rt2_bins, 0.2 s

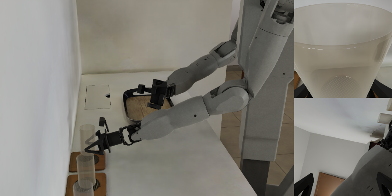R 492 116 237, 13 96 23, 17 21 -96, 89. L 738 325 75, 93 30 -23, 29 -95 -7, 65. Base. Camera 266 1529 813, 16 -91 -38, -98 -18 0

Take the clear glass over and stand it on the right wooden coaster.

0 128 128 128 128 128 128 1 130 125 122 113 132 135 113 128 128 128
